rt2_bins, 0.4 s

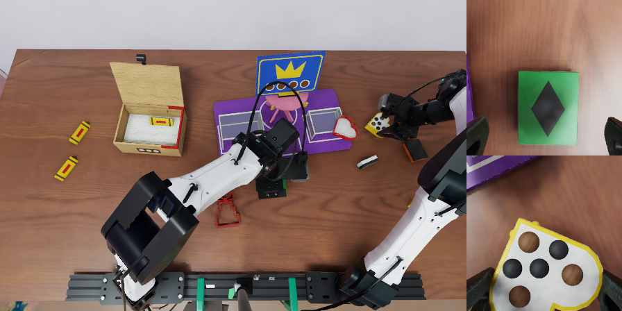R 450 -425 50, 24 38 -89, 93 -36 9, 69. L 269 -85 74, 1 -36 -93, -100 -3 0, 79. Camera 67 36 793, 35 -1 -94, 0 -100 1

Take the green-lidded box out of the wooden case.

0 128 128 128 128 128 128 180 128 128 128 128 128 128 41
